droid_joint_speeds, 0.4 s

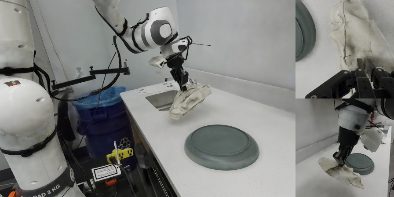R joints 28 9 -1 -124 -8 144 33, 543 266 167, 20 1 -98, -1 100 1, 12. Camera 187 -449 404, 23 92 -31, 94 -30 -16

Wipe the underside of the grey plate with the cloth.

[0.09, 0.26, 0.04, 0.20, -0.01, 0.01, 0.13, 1.00]
